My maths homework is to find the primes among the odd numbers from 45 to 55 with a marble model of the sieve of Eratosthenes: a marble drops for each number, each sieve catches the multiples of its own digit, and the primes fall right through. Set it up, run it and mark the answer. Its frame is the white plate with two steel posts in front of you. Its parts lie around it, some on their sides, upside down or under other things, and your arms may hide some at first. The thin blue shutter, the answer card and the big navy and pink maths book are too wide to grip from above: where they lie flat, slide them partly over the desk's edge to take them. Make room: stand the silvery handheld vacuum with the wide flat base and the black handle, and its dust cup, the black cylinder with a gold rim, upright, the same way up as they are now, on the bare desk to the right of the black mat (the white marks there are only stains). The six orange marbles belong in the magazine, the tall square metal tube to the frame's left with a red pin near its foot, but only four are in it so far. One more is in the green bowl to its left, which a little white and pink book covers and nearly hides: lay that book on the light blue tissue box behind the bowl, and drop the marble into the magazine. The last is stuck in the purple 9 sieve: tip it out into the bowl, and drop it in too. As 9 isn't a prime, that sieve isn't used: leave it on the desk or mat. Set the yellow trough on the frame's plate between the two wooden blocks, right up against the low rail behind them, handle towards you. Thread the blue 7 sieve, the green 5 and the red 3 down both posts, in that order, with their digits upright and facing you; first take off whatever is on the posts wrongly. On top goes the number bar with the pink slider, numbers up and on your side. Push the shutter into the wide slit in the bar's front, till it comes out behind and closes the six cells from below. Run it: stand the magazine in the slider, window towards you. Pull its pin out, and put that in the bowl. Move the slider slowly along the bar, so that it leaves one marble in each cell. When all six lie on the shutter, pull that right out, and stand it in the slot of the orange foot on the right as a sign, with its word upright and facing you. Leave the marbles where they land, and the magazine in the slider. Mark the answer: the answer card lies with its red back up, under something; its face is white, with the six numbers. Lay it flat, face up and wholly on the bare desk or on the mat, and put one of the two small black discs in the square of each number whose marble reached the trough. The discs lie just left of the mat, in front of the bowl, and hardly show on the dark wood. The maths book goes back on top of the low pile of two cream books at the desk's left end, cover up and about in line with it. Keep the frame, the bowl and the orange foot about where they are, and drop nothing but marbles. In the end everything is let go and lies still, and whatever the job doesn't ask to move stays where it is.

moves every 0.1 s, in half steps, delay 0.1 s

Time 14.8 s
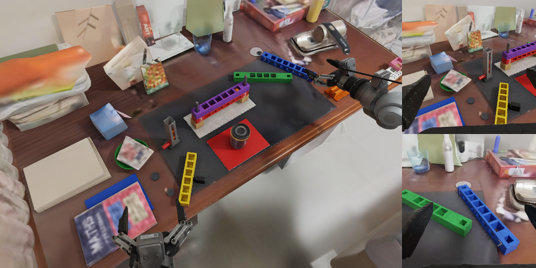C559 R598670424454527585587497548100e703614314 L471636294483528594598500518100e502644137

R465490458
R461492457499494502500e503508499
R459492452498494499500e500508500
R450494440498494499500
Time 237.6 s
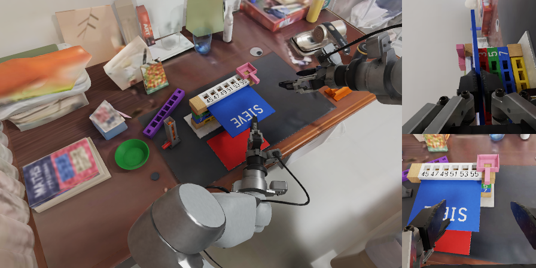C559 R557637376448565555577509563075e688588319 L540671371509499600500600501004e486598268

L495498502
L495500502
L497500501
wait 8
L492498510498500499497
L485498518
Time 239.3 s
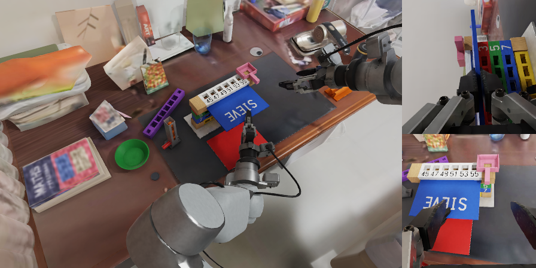C559 R557637376448565555577509563075e688588319 L535671377510500600500600500004e486596268

L476498534
L480498529
L484498524
L490498513e490510494
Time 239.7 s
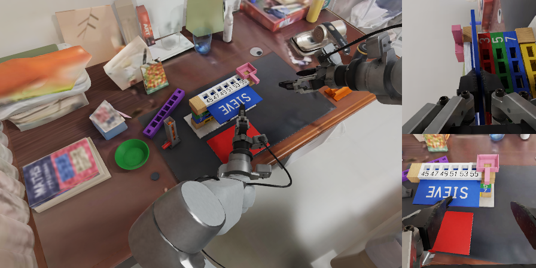C559 R557637376448565555577509563075e688588319 L531671383509500600500600500004e487597268

L494500510e486512492
L491498512
L490498513
L490498513
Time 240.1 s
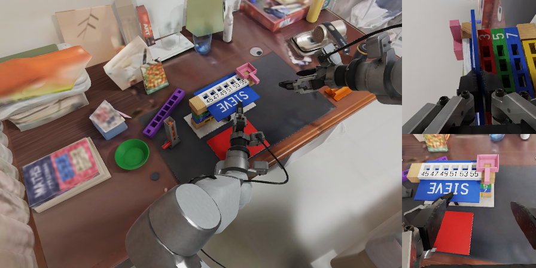C559 R557637376448565555577509563075e688588319 L529671385510500600500600500004e485598268

L492498514
L493498512
L497498507501502498525e493506495
L500498504501502498525e493506495
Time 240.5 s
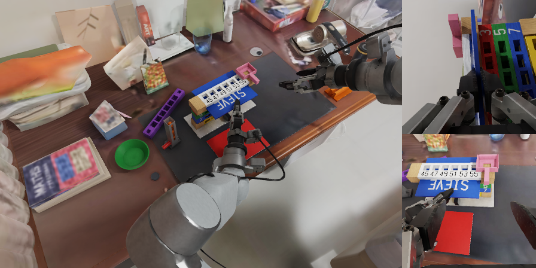C559 R557637376448565555577509563075e688588319 L528671388510500600500600500006e485599268

L499500502498500499520
L501504498498500499506
hold
L501504498
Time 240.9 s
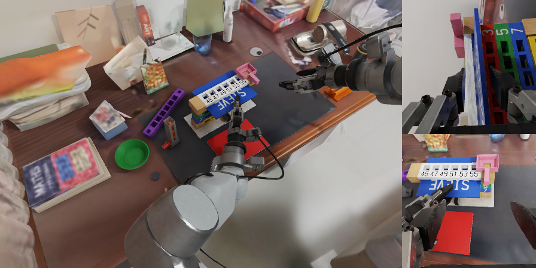C559 R557637376448565555577509563075e688588319 L527670388510500599500600500027e485599267

L503504499
L503504499
L501504498
L501504498
L501504498
L501504498
L501504498
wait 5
L497500469
L493500440
L492502439
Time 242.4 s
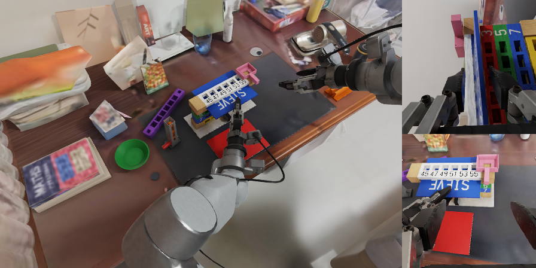C559 R557637376448565555577509563075e688588319 L527671384510500599501600500027e484599266

L481500443
L467496442497500501500
L460498444
R475500488502500501481 L458496447496500500500
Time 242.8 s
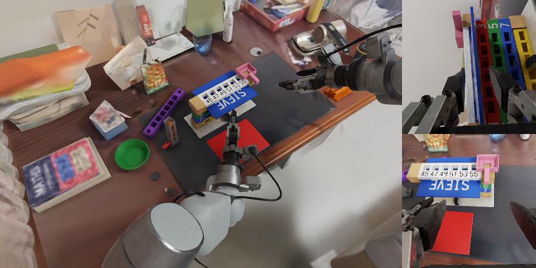C559 R557637376448565555577509563075e688588319 L523671372510501599500600499027e479595258

R449500478506500502481 L452498447496500500500
R433502468506496500486 L445496449495498502500
R459504478 L466498467
R458510481504498501500 L463496468497500501500
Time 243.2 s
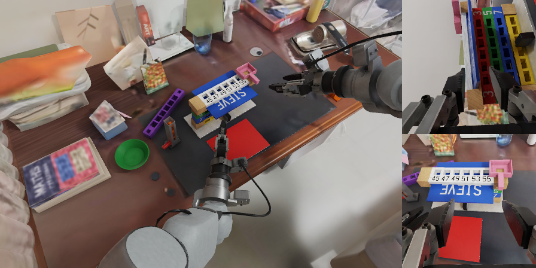C559 R548636373447563557577508564057e680584322 L514671362510504599500600496027e474591248

R444516483506498502500 L454496458496500500500
R431522473506496500500 L438498450493498502500
R457514483 L463496468
R458516486504498501500 L460496470
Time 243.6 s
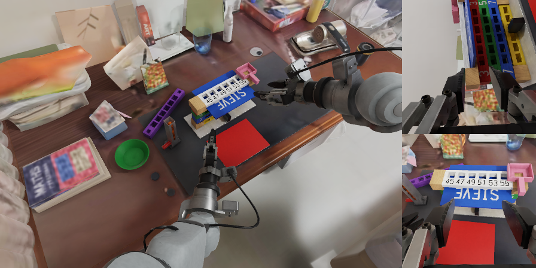C559 R538639369445560558576507565057e670581325 L505670355510507599500600493027e472586240

R445518487506498502500 L453496460496500500500
R433528478504496500500 L437498452493498502500
R460518487 L460494471
R459518489504500501500 L457496473
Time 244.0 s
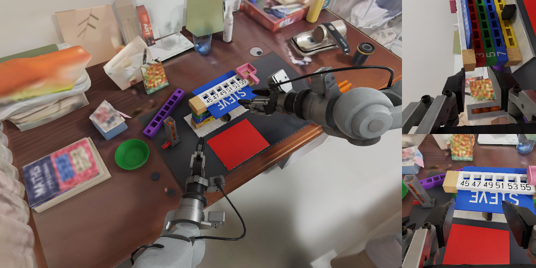C559 R527643366444558559575505566057e659580329 L497670347510510599500599490027e471583231

R447522488506500502500 L449496465496500500500
R434536477504496500500e427516521 L430498458493498502500
R461522489e456516515 L454494476e492498443
R461526489501500503500 L449496476497498503500e488504437
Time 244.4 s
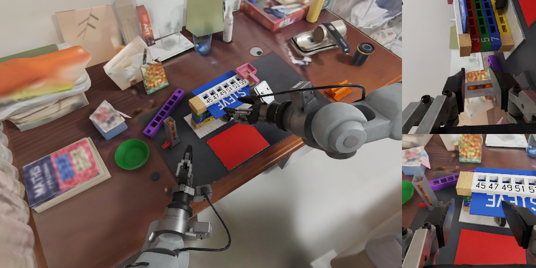C559 R517647363443556560574503567057e648582331 L488670340511514598500599486027e471580223

R450528489505500504500 L441492471495498502500
R439542481 L425490467495498502500
R465530491 L450492479e493508446
R464528493504500500500 L447496482497498503500e492516439
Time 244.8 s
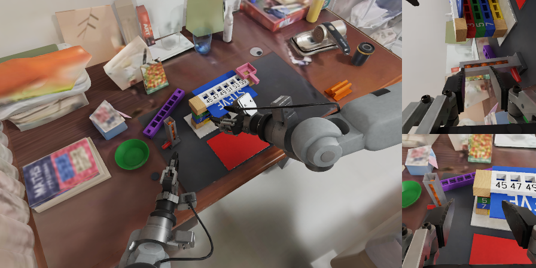C559 R507653359441553561573503568057e637584333 L478670334511518598499598482027e470579213

R454536493 L438492478495498502500
R443552482504498500500 L422488474494498504500
R467530496 L446492483e495514451
R468534494e464540510 L445496487497498503500e492524448
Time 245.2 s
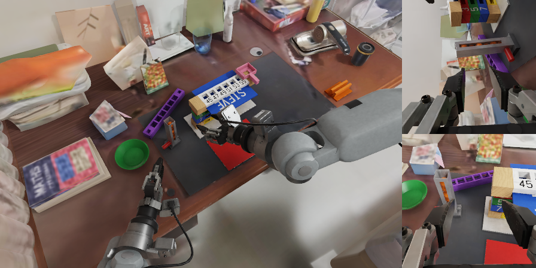C559 R498660357440551562573501569057e625588334 L468669330510522597498598478027e470579204

R457540494504500501500e455552510 L436490488496498500500
R449552482 L423488487495498502500
R468536490 L443492491e495522464
R475526497502500501500 L470496495e490534453
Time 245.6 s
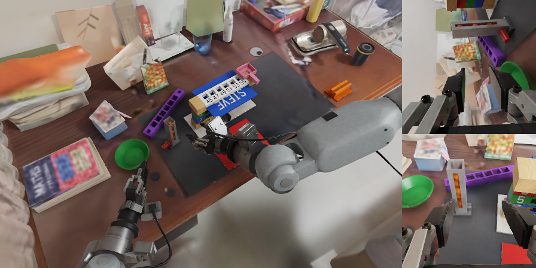C559 R490667355440550562572501569057e617596335 L457669327510526596499597474027e469582197

R477526499e478544507 L489492500
R478530496502500501500e480552507 L496492505
R482526495 L497496503e495530468
R485518494 Le493538458
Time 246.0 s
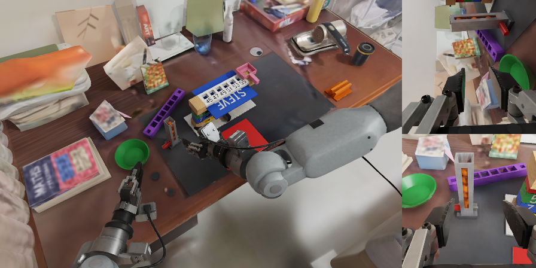C559 R485672354439548563572500569057e612602335 L455669327510526596498597474027e468586192

R487512499 L495490502
R489512500502500501500e493536506 L497490503
R490512498e497544507 L497496501e498528473
R493516497 Le496538466
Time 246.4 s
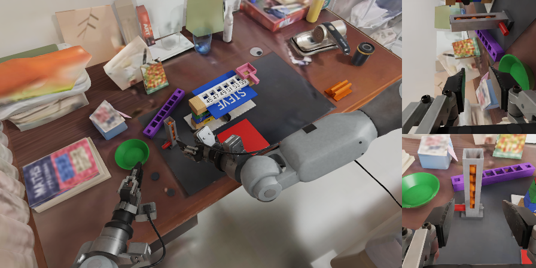C559 R483674353439547563572499570057e610607335 L455669326510526596498597474027e467591187

R491510501 L497492503
R494506500 L498490506
R496504499e501522503 L497496503e499520485
Re503520503 Le499520485
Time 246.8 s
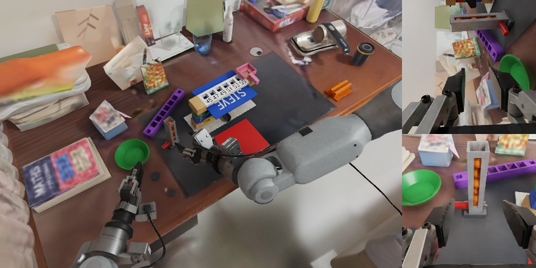C559 R481676353439548563572500570057e609610336 L455669327510526596498597474027e466595184

L496496500
R502498505 L496494500
R502498505 L496496500
hold
